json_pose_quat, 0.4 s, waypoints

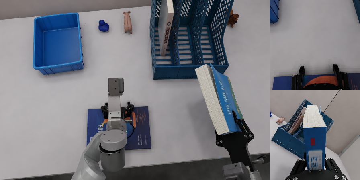R 367 -225 180, 99 5 9, -1 -80 61, 30. L 504 61 18, 71 -5 -70, -7 -100 0, 69. Camera 207 40 750, 43 -6 -90, -13 -99 0
{"right": {"position": [0.367, -0.225, 0.180], "rotation": [0.218, 0.633, 0.235, 0.704], "gripper": 0.030}, "left": {"position": [0.504, 0.061, 0.018], "rotation": [0.013, 0.921, -0.033, 0.387], "gripper": 0.069}}

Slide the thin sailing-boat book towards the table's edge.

{"right": {"position": [0.438, -0.259, 0.232], "rotation": [0.090, 0.657, 0.038, 0.747], "gripper": 0.000}, "left": {"position": [0.424, 0.069, 0.015], "rotation": [0.008, 0.924, -0.021, 0.383], "gripper": 0.070}}
